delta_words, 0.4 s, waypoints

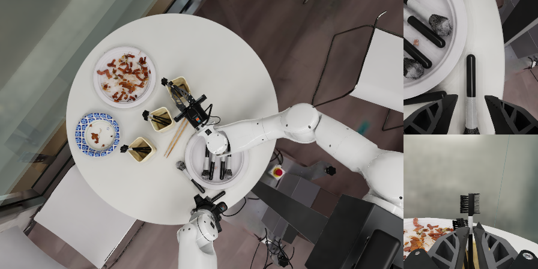R -103 971 228, -62 -6 78, 78 -11 62, 3. L 42 1023 -208, 21 97 14, 56 0 -83, 29. Camera 1112, 0 100 6, 100 0 0

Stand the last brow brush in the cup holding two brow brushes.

R down 6 tipright 1 open 27 L right 0 open 1
